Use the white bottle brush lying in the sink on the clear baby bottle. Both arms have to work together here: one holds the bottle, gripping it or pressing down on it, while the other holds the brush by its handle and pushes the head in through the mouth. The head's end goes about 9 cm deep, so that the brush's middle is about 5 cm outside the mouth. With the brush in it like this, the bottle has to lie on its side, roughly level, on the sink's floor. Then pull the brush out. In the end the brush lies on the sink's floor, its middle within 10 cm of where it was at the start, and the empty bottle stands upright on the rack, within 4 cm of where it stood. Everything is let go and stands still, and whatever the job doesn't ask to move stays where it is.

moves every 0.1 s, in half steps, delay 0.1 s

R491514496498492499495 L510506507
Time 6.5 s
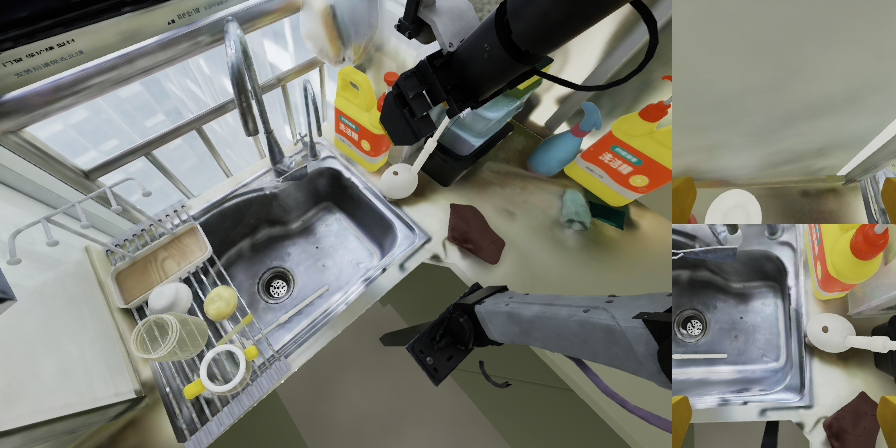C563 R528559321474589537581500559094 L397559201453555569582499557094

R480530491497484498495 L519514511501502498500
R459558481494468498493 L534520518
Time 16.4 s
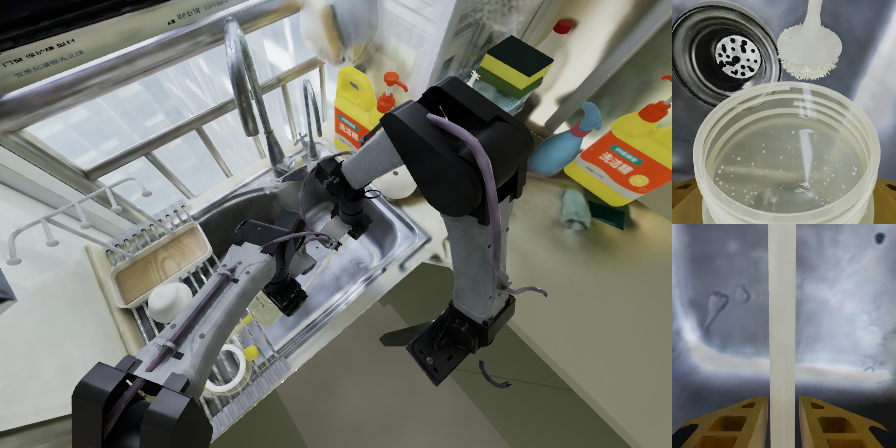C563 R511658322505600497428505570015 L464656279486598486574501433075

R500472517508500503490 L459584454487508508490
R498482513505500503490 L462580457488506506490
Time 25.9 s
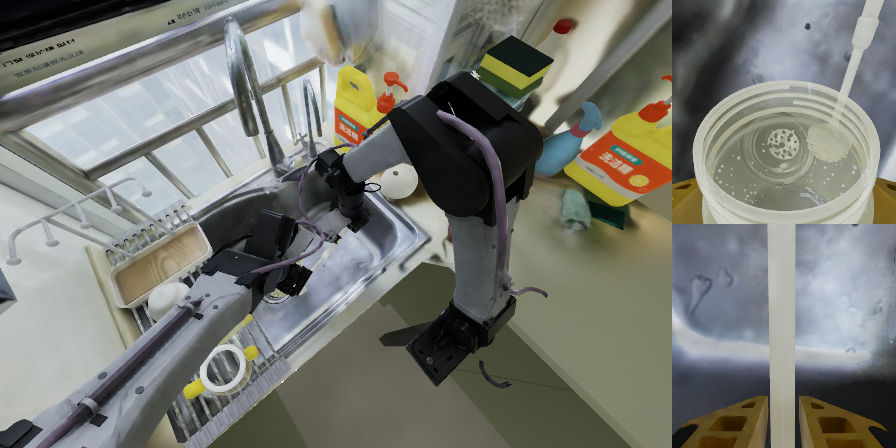C563 R510655327504600502428501570014 L471641295504590543587518454075

R491510482495502507490 L500294461564468486490
R486516471493504507490 L484292453556466493490
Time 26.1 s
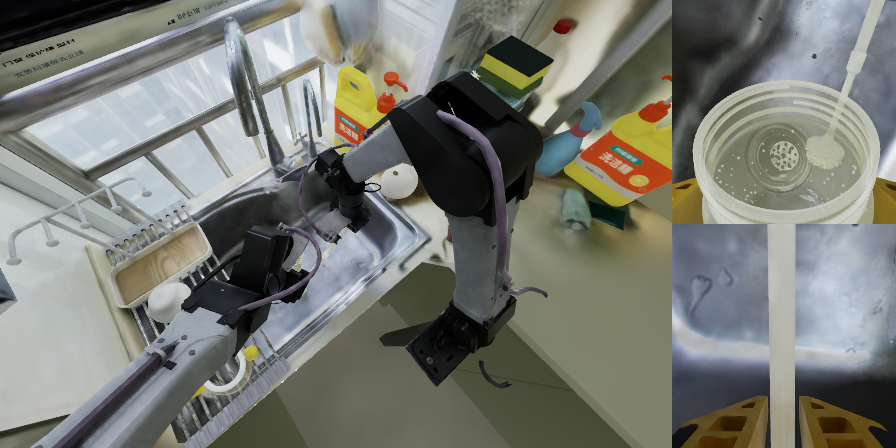C563 R510655327504600502428501570014 L470631291503583555590522463075

R481524457488504511490 L472304446551464497490
R479530442482506512490 L464318443549464500490
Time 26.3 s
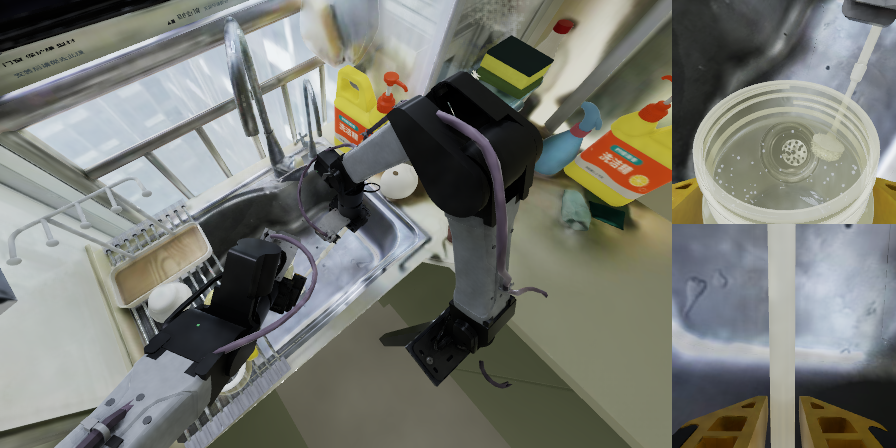C563 R508655326501600502428499570014 L467620286497578563592526472075

R477538431479506512490 L455336439547460499490
R476542425478508514490 L447348436547458499490
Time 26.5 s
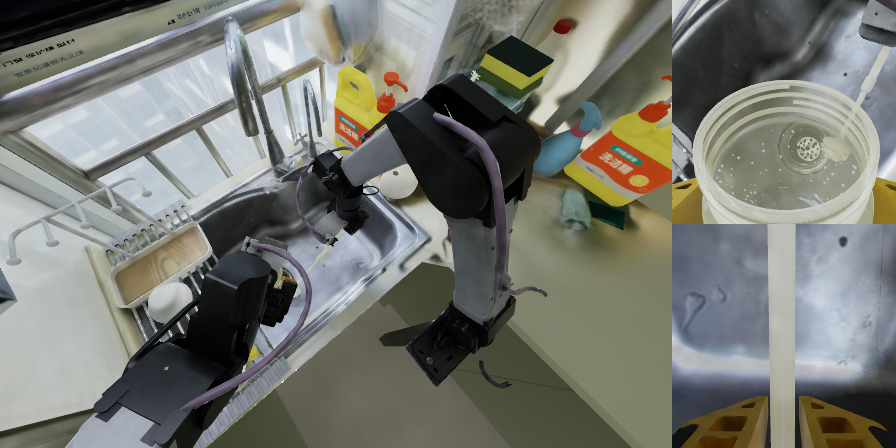C563 R506656324498600501428498570014 L463612280490573568594530482075

R475548420475508515490 L435364433552450495490
R477552414472510512490 L424374430556446493490
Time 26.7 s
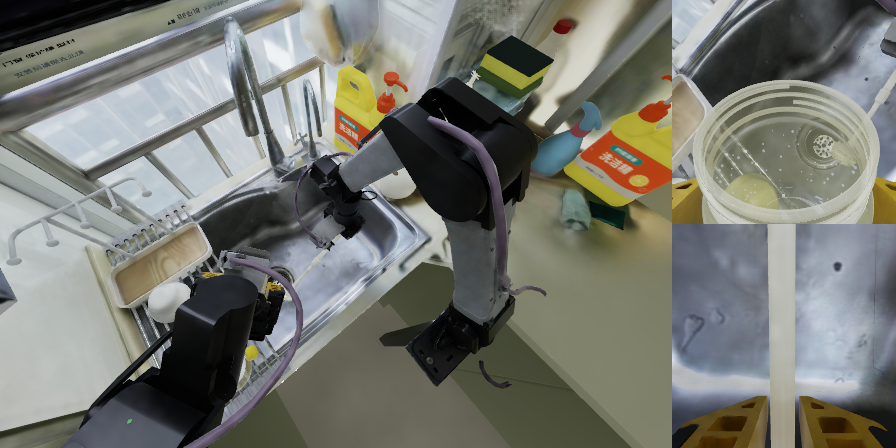C563 R503657321493600499429496570014 L457605275481567572594533494075

R478558409469510513490 L415392429561440489490
R481564404468510512490 L406406428565436484490
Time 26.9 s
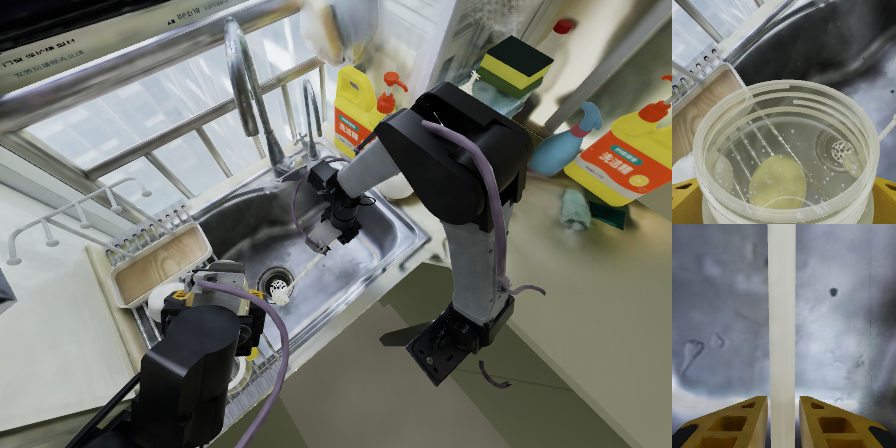C563 R500659317488599497430494571014 L450601269471558576594533511075

R484564401466510510490 L404430428569434482490
R482562403467510509490 L398448429570432480490
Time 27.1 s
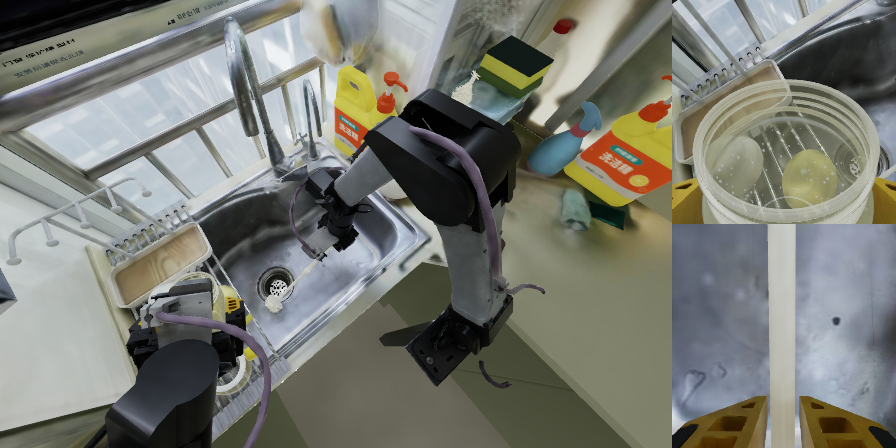C563 R497663313484599493431494572014 L443599264460548578591527530075

R483562405469508510490 L404478436564436481490
R486562405469510510490 L412502441559442482490
